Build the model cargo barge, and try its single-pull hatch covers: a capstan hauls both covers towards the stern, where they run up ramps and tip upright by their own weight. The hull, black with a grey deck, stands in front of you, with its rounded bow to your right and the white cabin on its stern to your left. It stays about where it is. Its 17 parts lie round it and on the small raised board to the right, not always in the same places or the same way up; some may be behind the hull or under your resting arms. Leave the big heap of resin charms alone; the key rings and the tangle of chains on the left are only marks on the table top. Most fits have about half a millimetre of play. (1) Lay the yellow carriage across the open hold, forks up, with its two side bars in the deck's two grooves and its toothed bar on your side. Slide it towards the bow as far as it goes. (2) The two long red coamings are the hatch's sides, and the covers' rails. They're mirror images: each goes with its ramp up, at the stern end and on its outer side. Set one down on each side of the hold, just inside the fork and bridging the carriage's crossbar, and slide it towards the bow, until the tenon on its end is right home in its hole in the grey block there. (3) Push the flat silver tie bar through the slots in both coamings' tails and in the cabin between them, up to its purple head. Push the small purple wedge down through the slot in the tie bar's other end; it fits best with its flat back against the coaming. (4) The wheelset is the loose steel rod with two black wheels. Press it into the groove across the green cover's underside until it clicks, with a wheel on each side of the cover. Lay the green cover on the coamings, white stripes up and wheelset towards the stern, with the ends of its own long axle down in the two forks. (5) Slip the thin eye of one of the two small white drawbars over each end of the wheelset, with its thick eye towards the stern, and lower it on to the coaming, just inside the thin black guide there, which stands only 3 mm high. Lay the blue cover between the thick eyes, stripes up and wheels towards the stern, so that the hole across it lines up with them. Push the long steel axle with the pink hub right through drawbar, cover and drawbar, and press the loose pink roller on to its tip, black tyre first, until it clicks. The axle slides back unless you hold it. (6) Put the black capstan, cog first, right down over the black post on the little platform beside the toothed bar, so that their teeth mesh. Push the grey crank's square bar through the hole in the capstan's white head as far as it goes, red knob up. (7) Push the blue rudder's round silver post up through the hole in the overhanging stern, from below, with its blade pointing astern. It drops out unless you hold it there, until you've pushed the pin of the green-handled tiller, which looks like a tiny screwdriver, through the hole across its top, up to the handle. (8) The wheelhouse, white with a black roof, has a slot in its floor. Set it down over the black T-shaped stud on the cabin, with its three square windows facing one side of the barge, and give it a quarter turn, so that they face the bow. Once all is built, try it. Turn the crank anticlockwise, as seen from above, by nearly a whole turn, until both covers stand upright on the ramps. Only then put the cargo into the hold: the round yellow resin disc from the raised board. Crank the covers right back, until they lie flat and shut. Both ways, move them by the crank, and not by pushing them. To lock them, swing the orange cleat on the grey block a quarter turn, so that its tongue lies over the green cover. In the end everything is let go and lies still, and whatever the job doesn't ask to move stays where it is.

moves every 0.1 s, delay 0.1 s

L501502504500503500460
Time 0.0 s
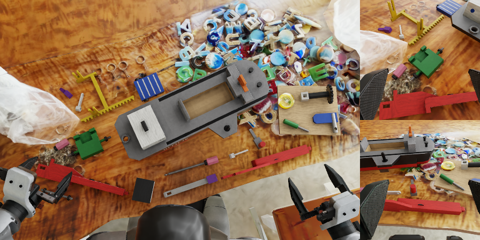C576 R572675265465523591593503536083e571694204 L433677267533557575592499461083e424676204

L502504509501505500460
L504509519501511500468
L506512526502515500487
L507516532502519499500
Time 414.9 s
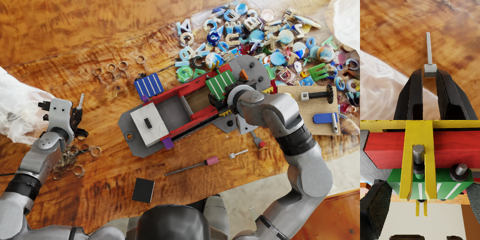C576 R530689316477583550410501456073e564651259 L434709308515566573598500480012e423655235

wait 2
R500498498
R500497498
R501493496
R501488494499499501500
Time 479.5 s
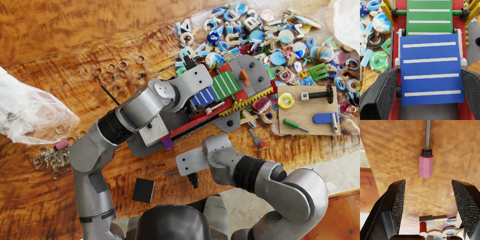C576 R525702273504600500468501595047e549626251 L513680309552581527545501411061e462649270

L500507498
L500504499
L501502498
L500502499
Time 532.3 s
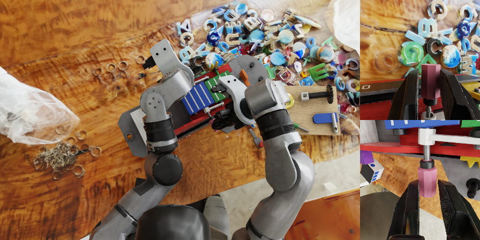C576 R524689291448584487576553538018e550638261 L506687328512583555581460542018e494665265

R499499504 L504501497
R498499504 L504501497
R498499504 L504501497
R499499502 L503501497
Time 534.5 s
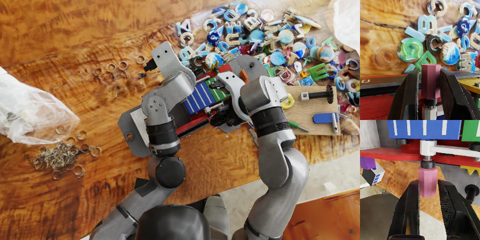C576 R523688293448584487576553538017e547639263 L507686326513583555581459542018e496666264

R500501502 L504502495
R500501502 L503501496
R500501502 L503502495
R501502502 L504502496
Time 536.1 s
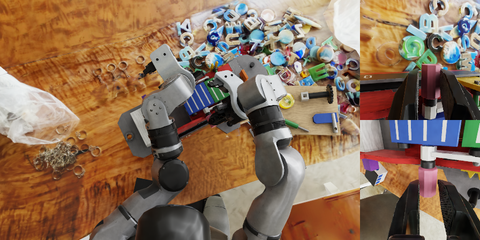C576 R522688293447583486575554538017e546639263 L507686325513582555580458544018e498665262

R503502502 L504501498
R503502502 L503501498
R503502502 L504501498
R502502502 L504501498
R502501501 L503501498
R501501501 L503501498
R502501501 L503501498
R502502501 L503501498
R502502501 L504501498
R502501501 L503501499
R502501501 L503502500
R502501501 L504502500
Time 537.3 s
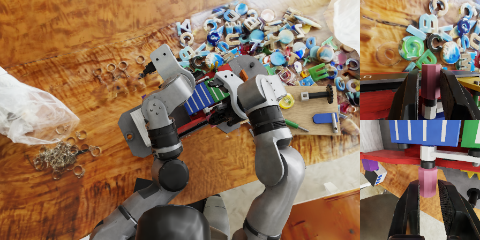C576 R522688293447584486575554538017e546639263 L507686326513582555580458544018e498665263

R502501500 L503501501
L502501500
hold
hold
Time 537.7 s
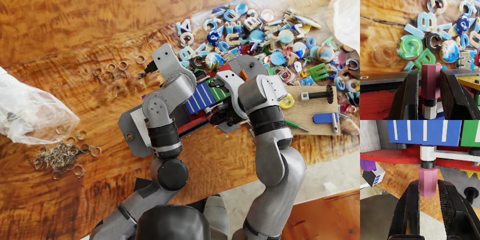C576 R523688293448584487576553538017e546639263 L508687326514582555580458542018e497665263

hold
R500500500500500499516 L501501499500501501514
R500500500500500499516 L500501499500500501507
R500500500500500499513 L500501500500500500505
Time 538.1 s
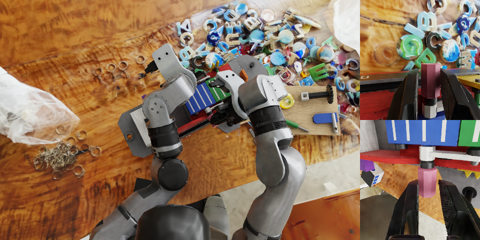C576 R523688294449585488577552538030e546639263 L509687325514583554582460540027e498665263

L496499502
L496499502
L496499502
L496499502
R500498499 L496499503
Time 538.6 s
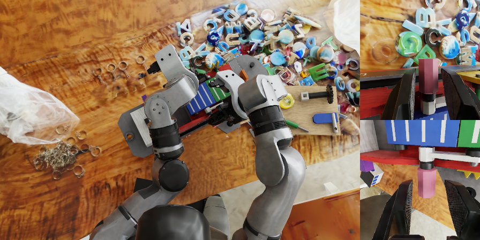C576 R523689294449585487577552538032e546639263 L509687325514583554582460540025e498665262

R501497498 L497499502
R505493497 L498498501
R509491496499500500500 L498497499
R512489496500500500500 L498494498
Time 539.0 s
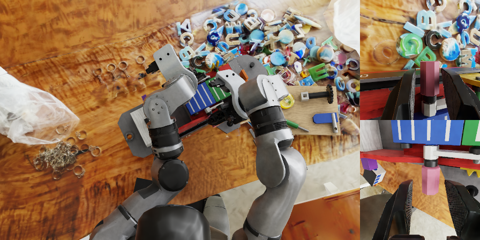C576 R523686293448584487576553538032e547638262 L508687325513583554582460541025e498665263

R514490496501499500500 L497492497
R514490496502499499500 L498491496
R510495497 L498494497
R510497498503497498513 L498492497501500499500
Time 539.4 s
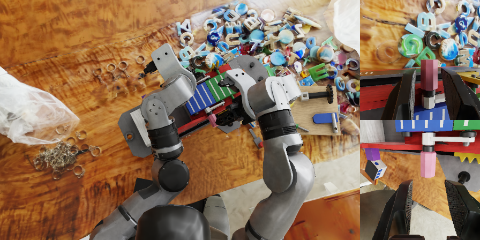C576 R527682292448584489576552540032e550636260 L507684324513583555581459542025e498663262

R512497498507495498513 L498488496501501499500
R513497498508494498507 L498487496e502487497
R512499499511491499500 L499489503504506498516e497489501
R512501500514489498500 L497493510505508497516
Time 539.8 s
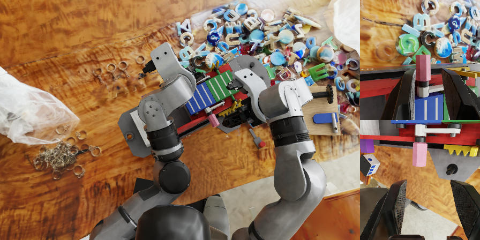C576 R532681292450586494574546549044e554634256 L508679323516581557582457538032e498661262

R508501500511491499500 L498497509504507498509
R506502501512490498500 L502498510506510498500
R507502502515489497500 L505499512510514498500
R510500503519488497500 L504497514513517497500
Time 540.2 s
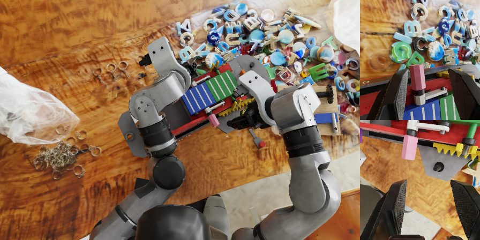C576 R537681293452587505570535562044e560633251 L507678327526575561584451525040e495661265

R509501503519487497500 L507495512514519497500
R510501504519487496500 L509494509514519497500
R510501504520487496500 L511495506514519498500
R510500504520487495500 L510494504515519498500
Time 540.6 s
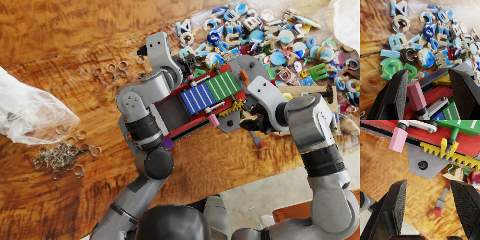C576 R542680295453586519562517576044e568635244 L508678331542564565584446499040e488666269

R510500504520487495500 L509494503515518499500
R510500505520486494500e517516485 L512494499515519500500
R511500505519487494500e516517485 L512494498515519500500
R506499504514490495500 L508495498510513499500
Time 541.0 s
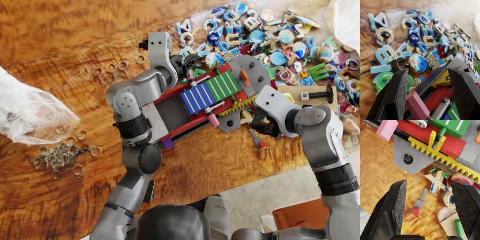C576 R548681296453582532553497585044e574639237 L510677332555553564581448473040e481671271

R505497504513490495500 L506494498509511499500
R508500503512489494500 L508495495509512499500
R509501503511490495500 L503496497509510499500e478507502
R509502502509490494500 L504494496509510499500e479505502
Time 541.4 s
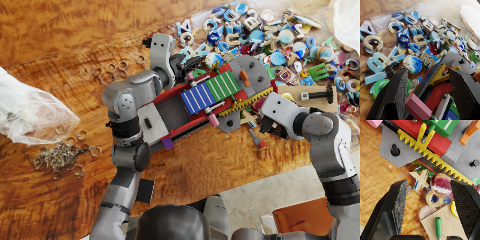C576 R551680297454579540544481588044e577643233 L511677332563548561577453457040e474674272

R511504502509491493500 L504493495509511499500
R514504502509491492500 L506495494508512500500
R509503501506493494500 L503495496506508499500
R509504502504493493500 L502494496506507499500
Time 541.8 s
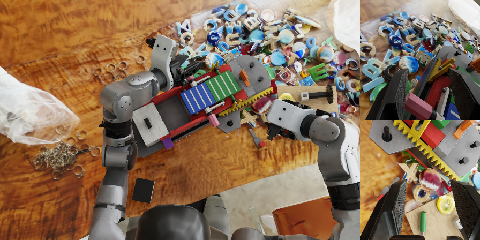C576 R556681298456578545534469589044e578645231 L513677330570545556572460443040e469675272

R511505502504493493500 L502494495506507498500
R514506502504493492500 L500493495507508499500
R514505502505493491500 L502492494507508499500
R514505502504494491500 L501492494507508499500
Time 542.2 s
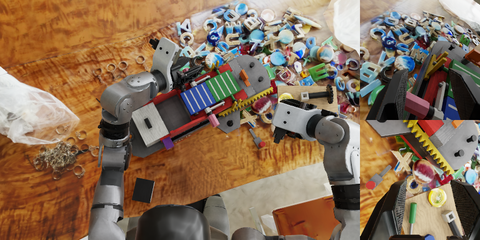C576 R561682299460579546526462589044e579646231 L514677328574543552567465434040e466675272

R515506502503495491500 L501492493506508499500
R514506503503496491500 L499492494506507499500
R514506503503496490500 L500492493506507499500
R511505503502496492500 L500492495506506499500e488498499
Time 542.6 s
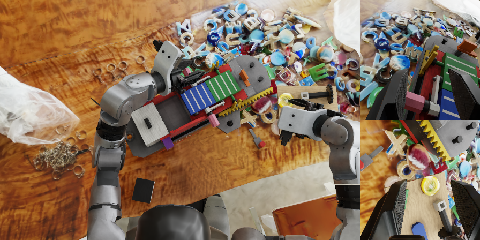C576 R567684300467581548518456588044e579646231 L515677325578542546560470426040e463675272

R512506503502497492500 L500492494506506499500e488497499
R512506504503498492500 L501492492505507499500
R513506504504498491500 L503490490505508499500
R514506504503498491500 L500490491505507499500
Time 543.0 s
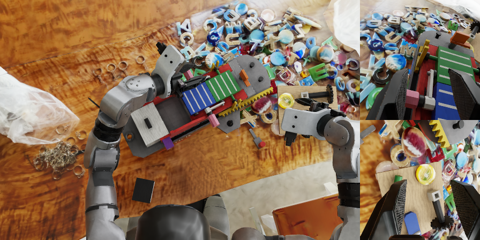C576 R572686301474582550512451586044e579646231 L515677322580543541554476419040e460674272

R512505503502498492500 L500489494506506499500
R511505504503499492500 L501488492506506499500
R511505504505499491500 L500489492506507500500
R513506504505499490500 L500488490506508500500
